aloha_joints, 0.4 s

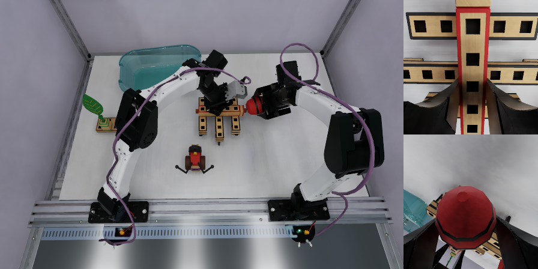R joints 8 94 62 -30 -5 82, 378 -199 99, 46 16 -87, -83 -27 -49, 68. L joints -39 130 115 -54 22 46, 366 -45 88, 1 -51 -86, -100 -1 -1, 31. Camera -165 17 872, 48 0 -88, -1 -100 -1
[-0.687, 2.268, 2.008, -0.949, 0.392, 0.811, 0.36, 0.140, 1.635, 1.084, -0.516, -0.085, 1.425, 0.79]

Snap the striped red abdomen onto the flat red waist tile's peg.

[-0.695, 2.274, 2.016, -0.912, 0.404, 0.813, 0.20, 0.160, 1.636, 1.071, -0.527, -0.116, 1.426, 0.63]
